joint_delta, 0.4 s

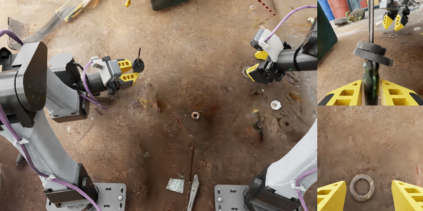R joints -22 112 63 -32 -42 -79, 373 -244 44, 37 57 -73, 86 -51 4, 52. L joints 9 116 27 66 74 34, 332 100 83, 39 -91 -10, -91 -37 -21, 17. Camera -5 -12 683, 36 6 -93, 2 -100 -6

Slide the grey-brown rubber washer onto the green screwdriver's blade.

R493507508464478488501 L500500500500500500483
